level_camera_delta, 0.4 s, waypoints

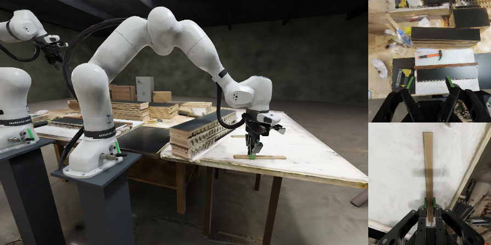R 303 345 666, -1 100 0, -2 0 -100, 18. L -824 -48 1169, 17 88 45, 94 -1 -33, 91. Camera 355, 0 27 96, 100 0 0

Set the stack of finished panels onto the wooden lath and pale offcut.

R499487499500497499536
